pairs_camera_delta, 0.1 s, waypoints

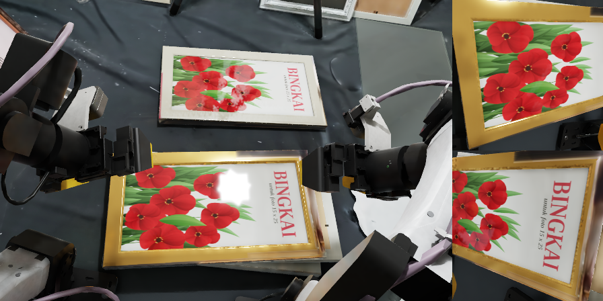R 156 42 620, -58 15 80, 81 13 57, 94. L -165 26 582, 34 25 91, 93 -22 -29, 94. Camera 730, 11 -51 -86

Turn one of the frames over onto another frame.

R: position x=-1 y=+20 z=+14 rotation rx=+0.2 ry=+1.1 rz=+1.1 | L: position x=-3 y=+20 z=+25 rotation rx=-14.3 ry=+0.1 rz=-6.2
